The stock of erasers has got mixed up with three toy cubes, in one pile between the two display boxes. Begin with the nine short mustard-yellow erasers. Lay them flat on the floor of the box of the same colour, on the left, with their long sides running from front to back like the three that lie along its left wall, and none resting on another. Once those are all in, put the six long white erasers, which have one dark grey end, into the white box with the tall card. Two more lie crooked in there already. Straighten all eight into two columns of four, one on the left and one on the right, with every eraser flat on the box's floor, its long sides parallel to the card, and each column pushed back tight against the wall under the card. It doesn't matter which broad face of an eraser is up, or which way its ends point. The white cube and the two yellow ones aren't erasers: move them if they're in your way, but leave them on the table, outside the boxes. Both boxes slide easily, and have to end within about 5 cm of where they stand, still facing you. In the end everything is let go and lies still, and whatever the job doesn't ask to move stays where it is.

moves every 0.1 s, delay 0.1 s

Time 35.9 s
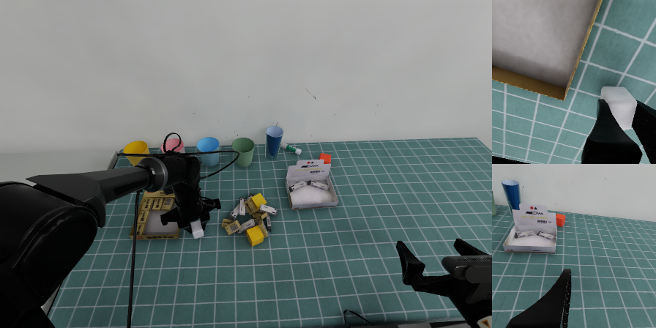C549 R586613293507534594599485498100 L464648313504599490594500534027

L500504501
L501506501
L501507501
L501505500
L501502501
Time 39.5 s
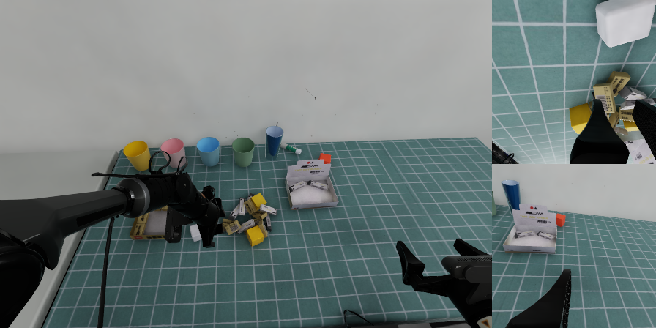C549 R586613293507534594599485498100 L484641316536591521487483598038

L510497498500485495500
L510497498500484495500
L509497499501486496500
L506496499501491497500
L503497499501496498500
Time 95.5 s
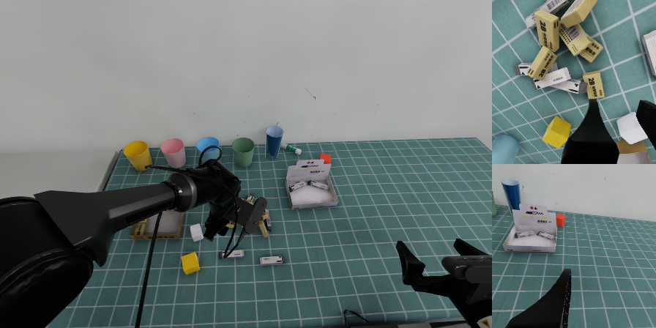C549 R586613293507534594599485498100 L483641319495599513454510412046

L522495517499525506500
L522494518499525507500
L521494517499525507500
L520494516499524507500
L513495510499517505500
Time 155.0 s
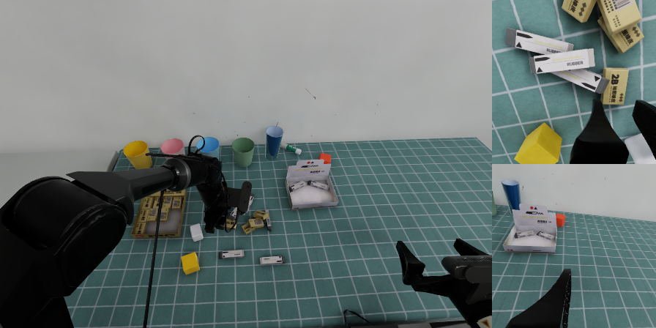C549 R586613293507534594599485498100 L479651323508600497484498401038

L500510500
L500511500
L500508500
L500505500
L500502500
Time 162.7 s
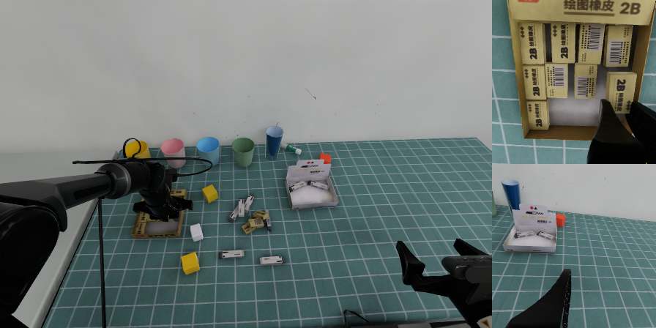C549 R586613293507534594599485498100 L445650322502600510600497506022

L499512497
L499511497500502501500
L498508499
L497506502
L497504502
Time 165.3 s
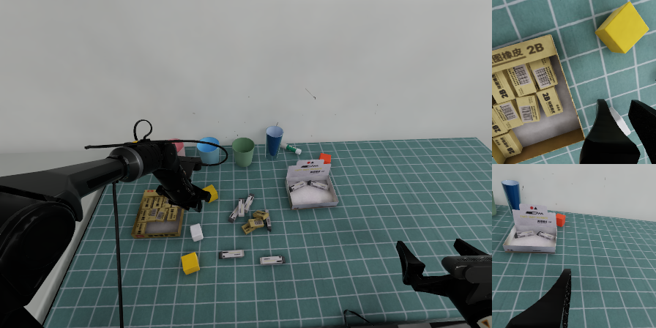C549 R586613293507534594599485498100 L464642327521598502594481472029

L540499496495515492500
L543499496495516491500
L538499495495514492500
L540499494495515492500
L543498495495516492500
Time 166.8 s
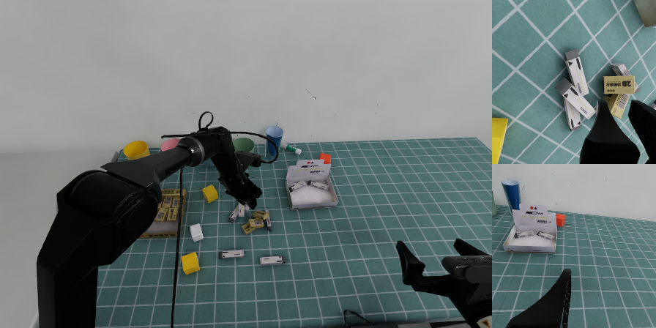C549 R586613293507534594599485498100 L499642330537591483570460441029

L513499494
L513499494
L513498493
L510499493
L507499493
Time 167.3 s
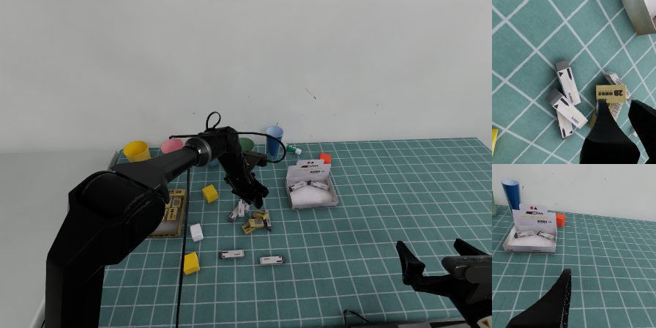C549 R586613293507534594599485498100 L503642330538591483570460441029

L504499493
L503499493
L503499494
L503499494
L503499494
L502499496
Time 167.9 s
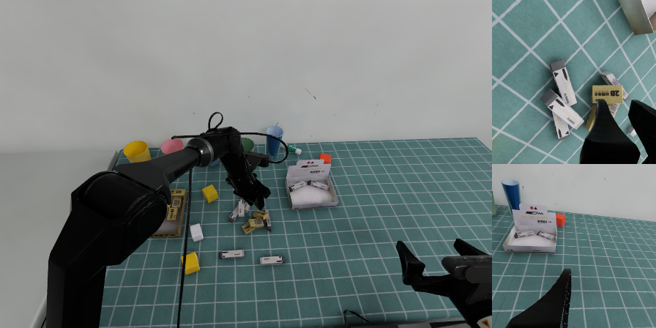C549 R586613293507534594599485498100 L504642329538591482570459441029

L501499498
hold
hold
hold
L502508499499500501527
L504514498498499502527
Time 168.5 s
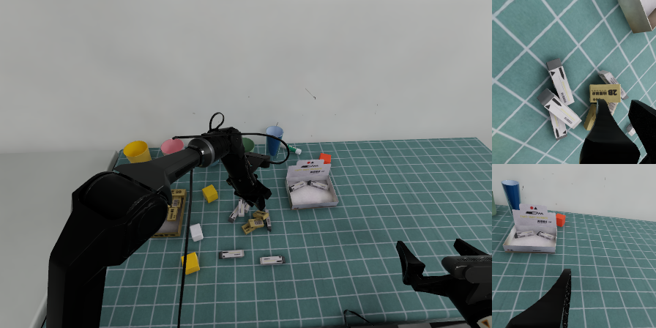C549 R586613293507534594599485498100 L505642328537591481570459441035

L505518497497499503515
L505518498498499503500
L504514500
L502512502500499502500
L502511502
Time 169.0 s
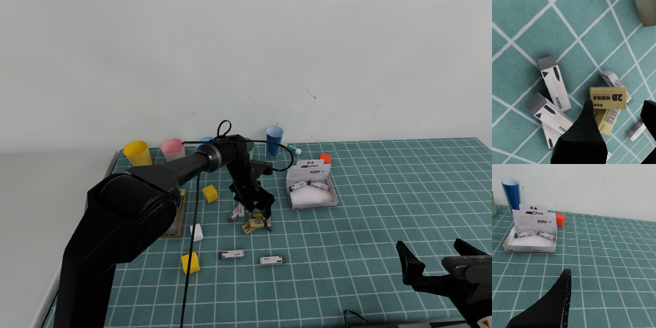C549 R586613293507534594599485498100 L506647326535591476571458444055

L502511503501499502500
L502511503501499502500
L501510503
L501507504
L500504505
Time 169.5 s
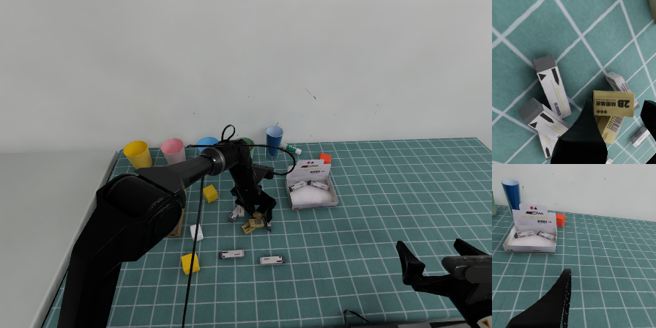C549 R586613293507534594599485498100 L507651325534591475573458446055

L500503505
L500502505
L500502505
L500502504
L500501502
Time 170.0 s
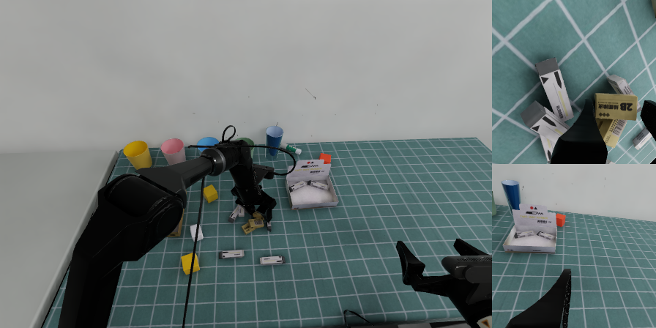C549 R586613293507534594599485498100 L507651326533591476573459445055

hold
hold
hold
L500500500500500501476
L500500500500500501476
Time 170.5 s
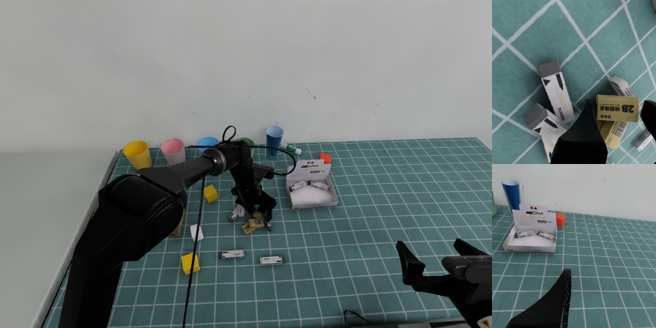C549 R586613293507534594599485498100 L507652326533591477573460445050

L500500500500500500487
L499500499500500500493
L499500499500500500493
L499500499500500500493
L498489500
L496477501
L493474502501501500490
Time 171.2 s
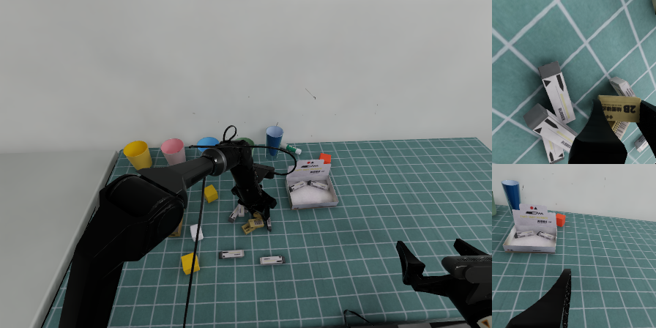C549 R586613293507534594599485498100 L507651326533592477573460445039

L491475502502502499490
L477484503506507500490
L464491504510512502504
L453497505514516502500
L451499508516517502500
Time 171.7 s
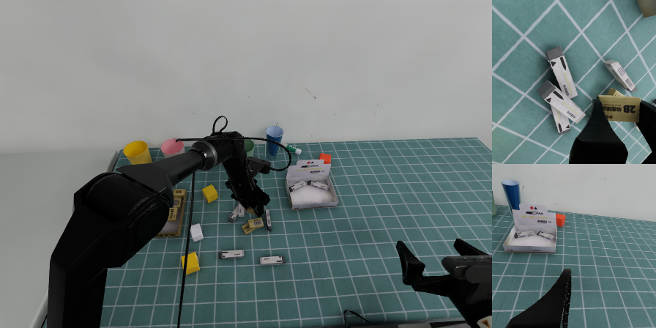C549 R586613293507534594599485498100 L499644326530594481567465434039

L466499507512512501490
L467499507512513501504
L463499506513514501500
L471499504510512501500
L467498506512512501500
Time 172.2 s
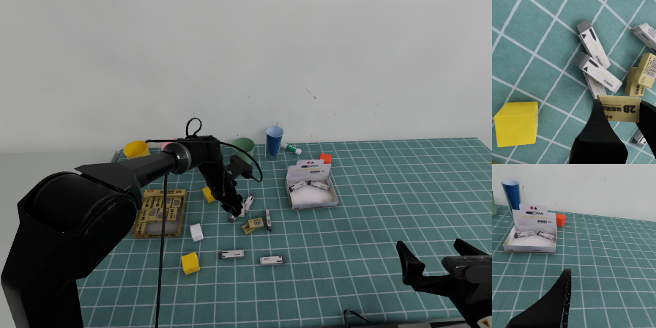C549 R586613293507534594599485498100 L486645328527596490554477419039

L463498505513514501500
L471498503511512501490
L467499505511512501490
L463499506512513502504
L470499504510511501500
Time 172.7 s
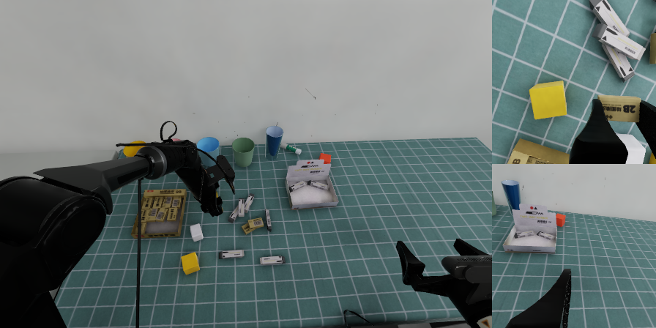C549 R586613293507534594599485498100 L473645329525597500540489409039

L473500504510511501500
L475501503510510500500
L482500502508508500500
L488506503507506500500
L495511502505504500500
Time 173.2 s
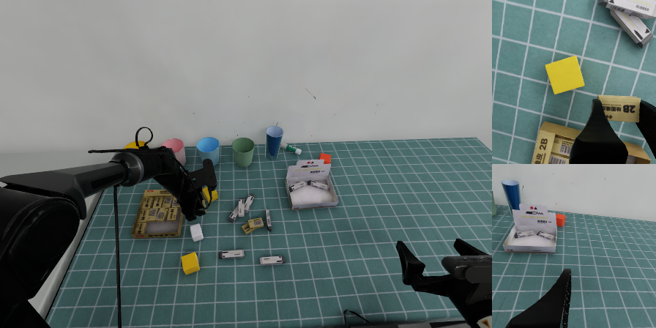C549 R586613293507534594599485498100 L463646331524597508526502403039

L497514501505504499500
L498514501504504499500
L497514501502503499500
L497512500502502500500
L497512500
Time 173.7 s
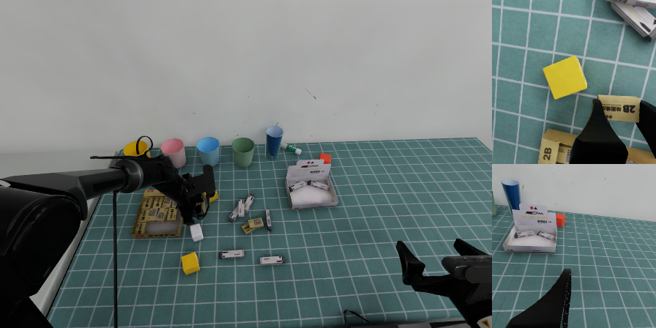C549 R586613293507534594599485498100 L463650332525596513519508402039

L497510499501501500500
L498509499
L498509499
L497507499
L497505499
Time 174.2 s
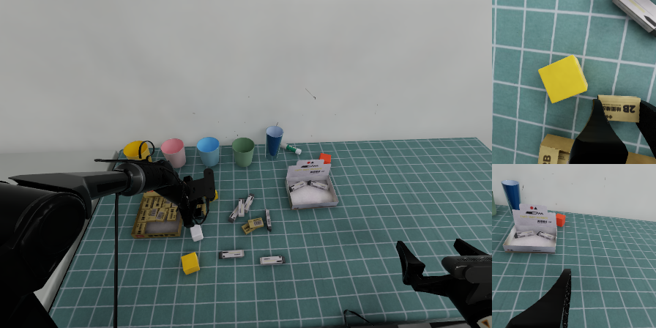C549 R586613293507534594599485498100 L463653332525596514517510402039

L497504499
L498503499
L498503499
L498503499
L498503499
L498502499
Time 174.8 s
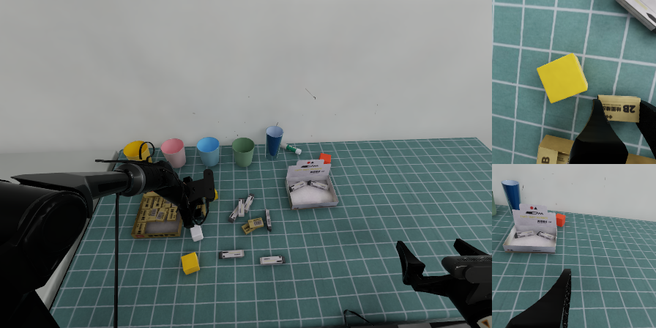C549 R586613293507534594599485498100 L462654332525596514518510402039

hold
hold
hold
hold
L500499500500500500514
L500499500500500500513
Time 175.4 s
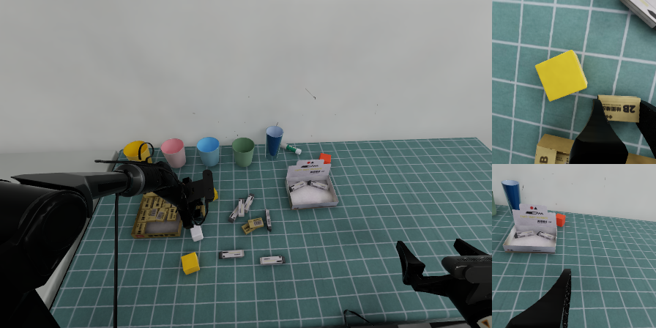C549 R586613293507534594599485498100 L462654332525596514518509402043

L499486498500499500508
L499473496
L506465494498499503500
L514464492495499506500
L528473492494498509500
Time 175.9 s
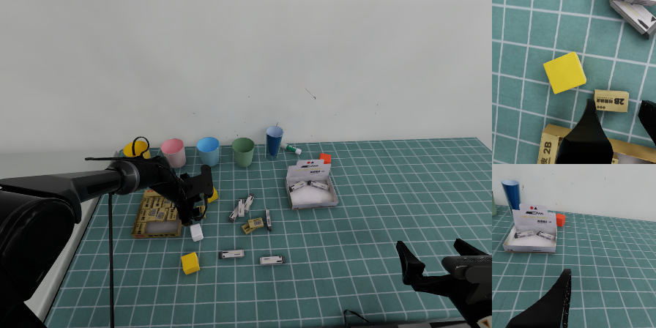C549 R586613293507534594599485498100 L463646331523596513520508402051

L537483490493497510500
L541490489494497510500
L541495489493497510500
L541497489493497511500
L541497489493496511500
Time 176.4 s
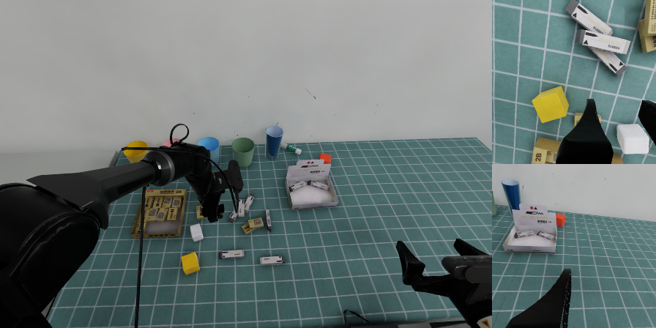C549 R586613293507534594599485498100 L478642327512599505522502402051

L530498492495497509500
L528497492497498507500
L527497493498499505500
L528496493498499504500
L525497494499499504500
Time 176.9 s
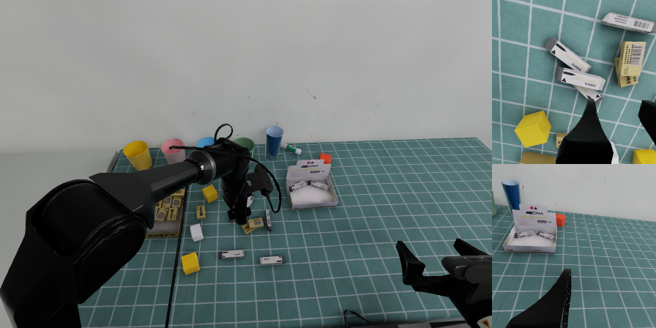C549 R586613293507534594599485498100 L493642324503600498525497403051

L520497495499499504500
L515497497500499503500
L512496498
L511496498
L510496498
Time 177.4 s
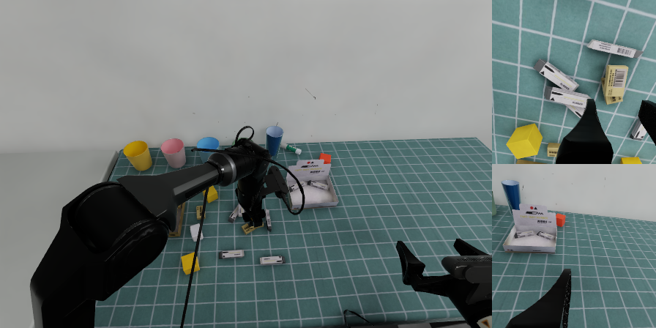C549 R586613293507534594599485498100 L499642322501600496526496404051

L510496498
L510497498
L509497499
L506497499
L503496500
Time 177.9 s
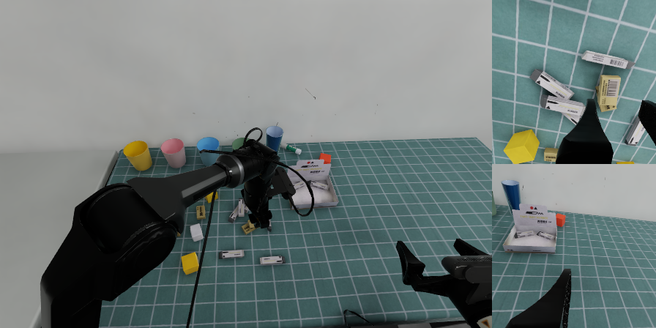C549 R586613293507534594599485498100 L502642321500600496527496404051

L502496500
L502496500
L501496500
L501496500
L501497500
L501498500
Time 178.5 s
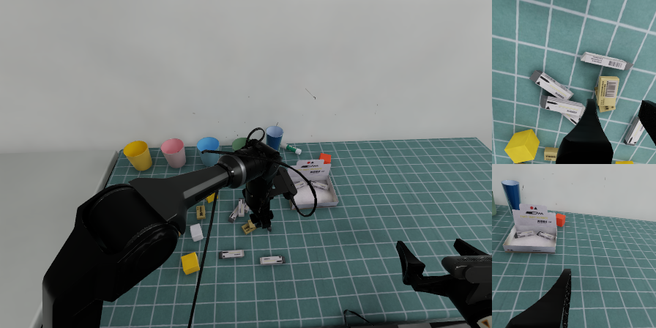C549 R586613293507534594599485498100 L503641321500600497526497404051

hold
hold
hold
hold
L500508500501501501488
L500515500501501502488
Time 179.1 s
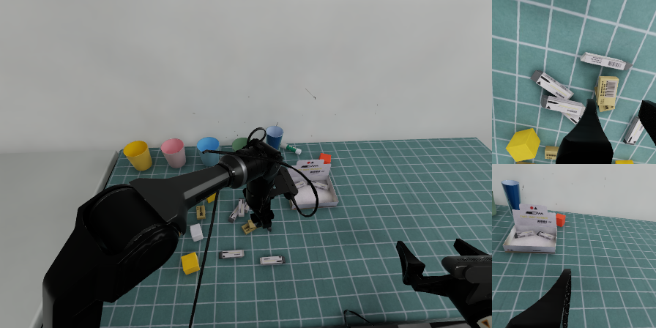C549 R586613293507534594599485498100 L503641321499600497526498403045

L500520500502501503493
L499521500502501503500
L499518500
L500515500501501501500
L500513500501501501500
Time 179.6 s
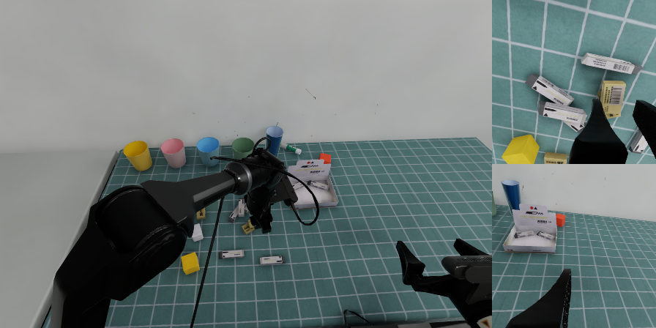C549 R586613293507534594599485498100 L503647321495600499525500403039

L500513499
L499513499501500502500
L499512499
L499509500
L499507500
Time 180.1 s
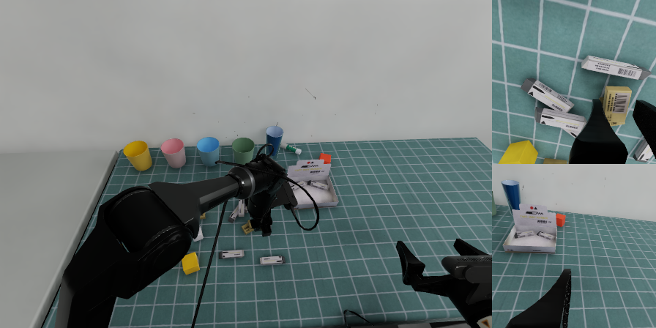C549 R586613293507534594599485498100 L503650321493600500525502403039

L500505500
L500504499
L500504499
L500504499
L500503499
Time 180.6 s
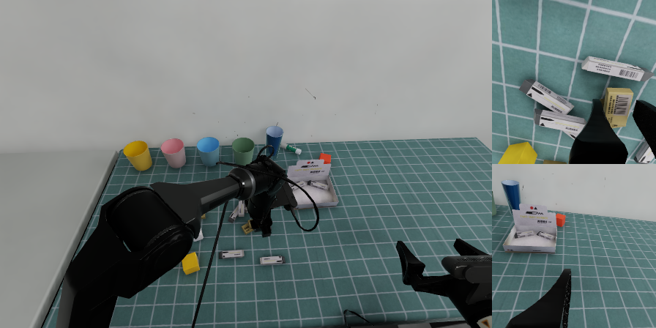C549 R586613293507534594599485498100 L503651321493600500525502403039

L499502500
hold
hold
hold
hold
L500500500501501500477
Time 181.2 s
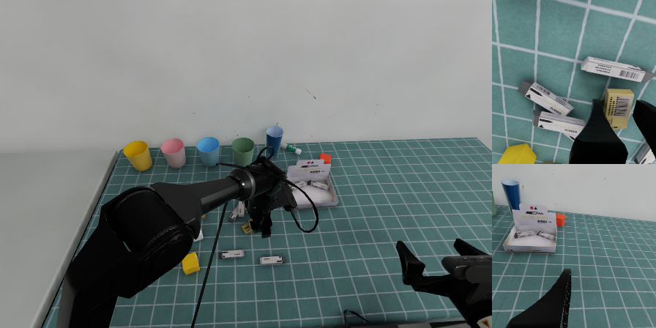C549 R586613293507534594599485498100 L502652321493600500525502403039

L500500500501501500477
L500500500500500500488
L500499500500500500494
L500499500500500500495
L500499500500500500495
L497490500500498500505
L494481500500496500500
L484476500500489499500
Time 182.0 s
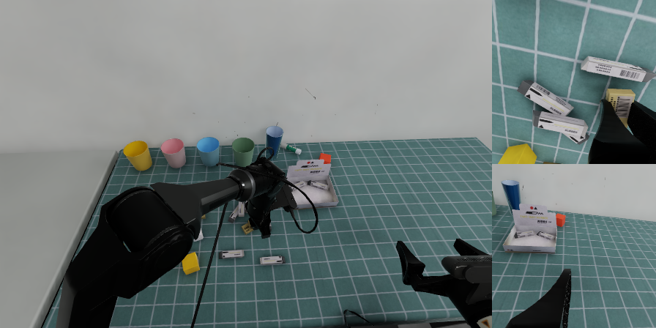C549 R586613293507534594599485498100 L502651321493600501524503403021

L474475500500482499500
L466479500500477498500
L461484500499474499500
L460489500499474498500
L461492500499474498500
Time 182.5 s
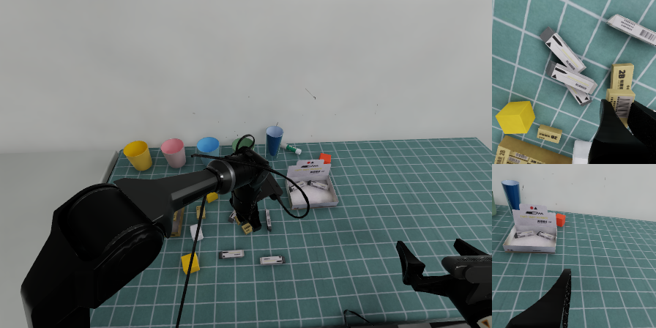C549 R586613293507534594599485498100 L490643321493600500550503413021

L462495500500474497500
L463497501501474497500
L464498501501474497500
L464498501501474497500
L463498501501474497500
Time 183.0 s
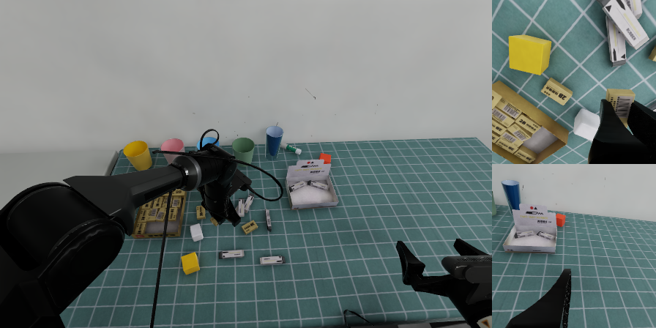C549 R586613293507534594599485498100 L476643319494600498574503432021

L463497501501474496500
L463497502501475496500
L463498502501475497500
L463498501501474497500
L463498501501474497500
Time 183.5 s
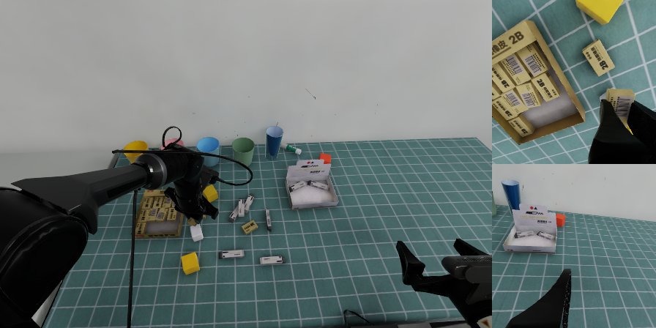C549 R586613293507534594599485498100 L460643319497600498592502461021

L463498501501474497500
L463498501501474497500
L462501501501478497500
L464503501501483498500
L468503501501487498500
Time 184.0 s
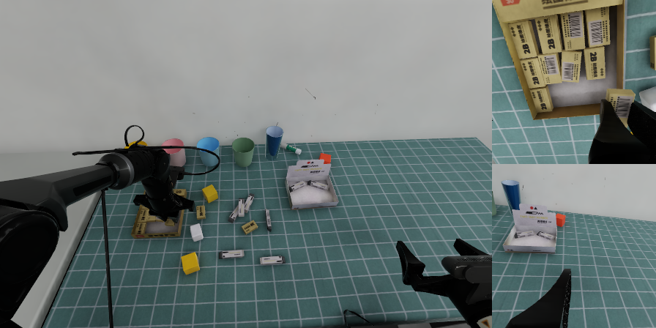C549 R586613293507534594599485498100 L445643318499600497600500492021

L474502501501490498500
L479501501501492498500
L487500501501495499500
L490500501
L491501501
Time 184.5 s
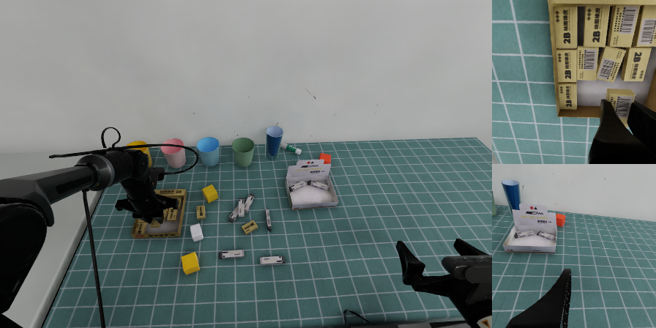C549 R586613293507534594599485498100 L436645318500600498600500504021

L489502501
L490502501
L490502501
L491503500
L491503500
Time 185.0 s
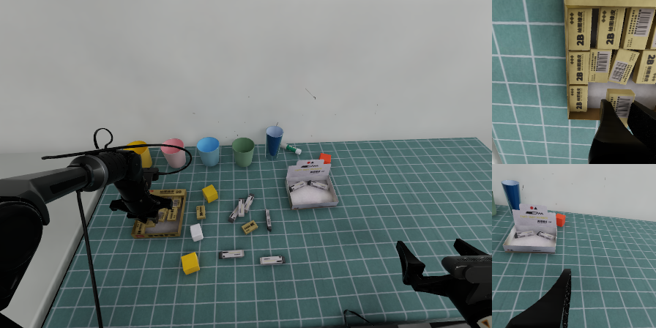C549 R586613293507534594599485498100 L432645318500600498600500505021

L495503500
L497502500
L499502500
L500502500
hold
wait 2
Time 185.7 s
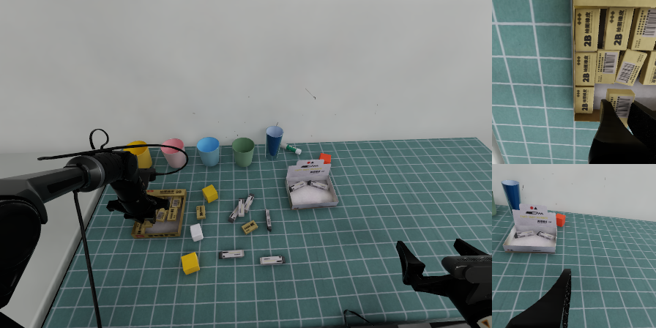C549 R586613293507534594599485498100 L430646318501600499600500505021

hold
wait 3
L500502498
L500505497
L500507495501499501500
L500507495
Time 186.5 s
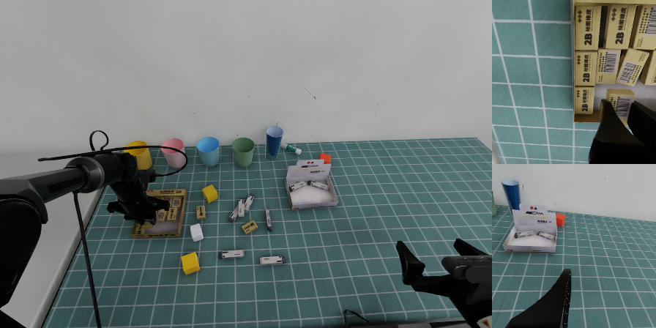C549 R586613293507534594599485498100 L430647318501600499600499505021

L500507495501498501500
L500506495
L500506496502498501500
L500505497
L500503498
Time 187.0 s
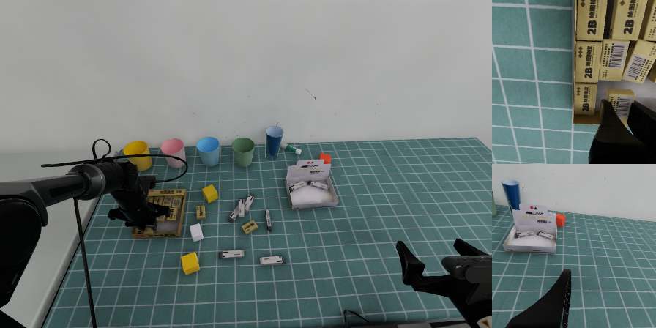C549 R586613293507534594599485498100 L431650315501600499600499508021

L500503498
L500503498
L500505499
L500507499
L500509499
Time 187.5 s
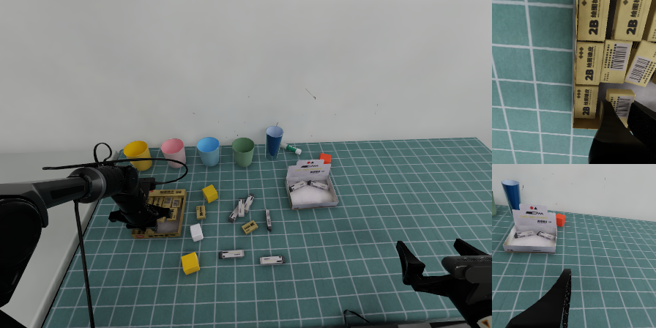C549 R586613293507534594599485498100 L431652315501600501600499509021

L500507499
L500504499
hold
hold
hold
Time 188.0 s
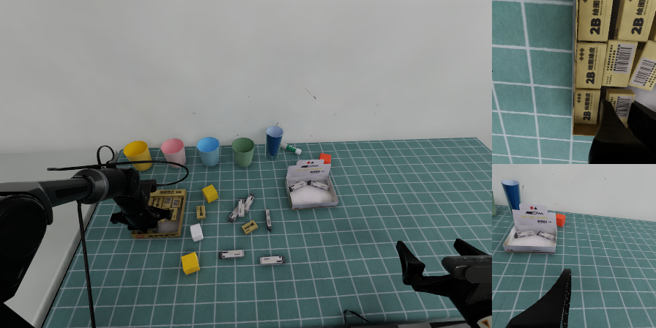C549 R586613293507534594599485498100 L430654315501600501600499509021

hold
hold
hold
hold
hold
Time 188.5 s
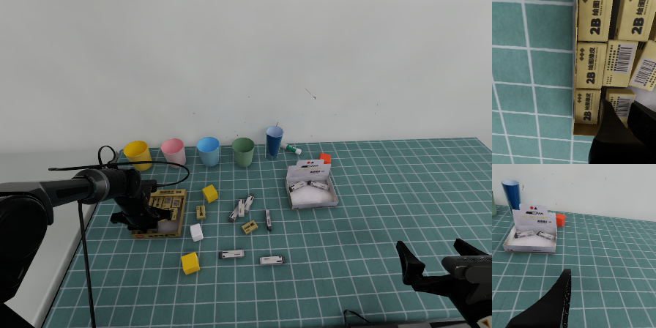C549 R586613293507534594599485498100 L430654315500600501600500508021

L500500499499500500514
L500499499499500500508
L501488500
L502476501
L509469506
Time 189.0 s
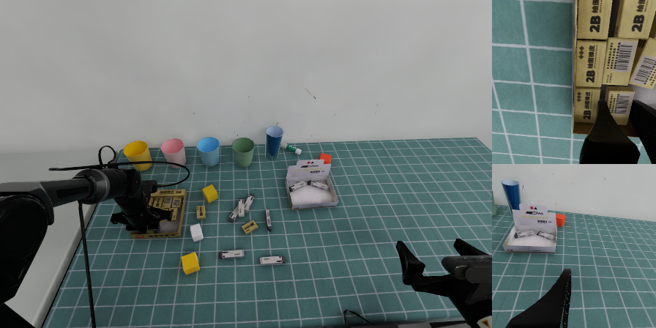C549 R586613293507534594599485498100 L431653315500600500600500508029

L515466512
L524471518501501499500
L531475522
L523483517
L525494517499500499500
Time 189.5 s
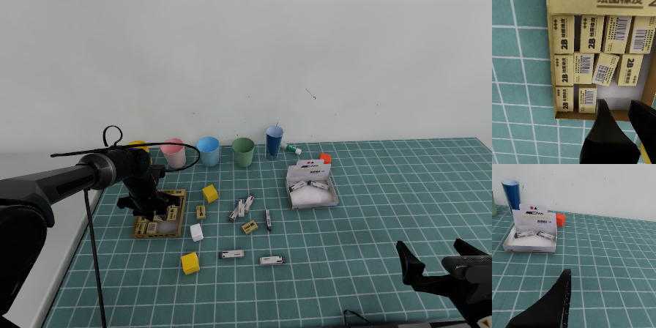C549 R586613293507534594599485498100 L438643320500600500600500506029

L528502518
L532511521
L532518522
L521513515
L511509511501499498500
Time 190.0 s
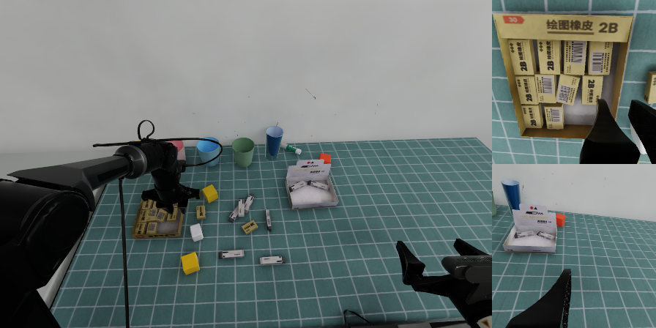C549 R586613293507534594599485498100 L450648327500600497600500506029

L505506508
L503509508503500498500
L502512508
L501511505
L501509503
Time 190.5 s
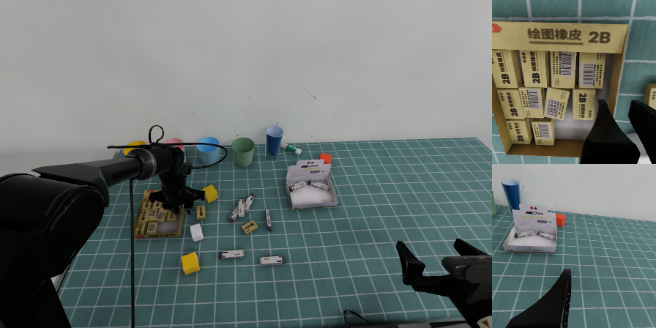C549 R586613293507534594599485498100 L451652328501600498600499505029

L501506502
L500504502
L500502502
L500501502
L495500502
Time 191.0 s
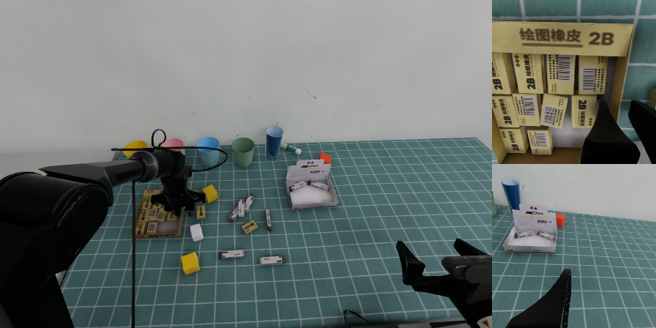C549 R586613293507534594599485498100 L451654329501600498600499505029

L490500502
L490500501
L490499501
L494498501
L496498502
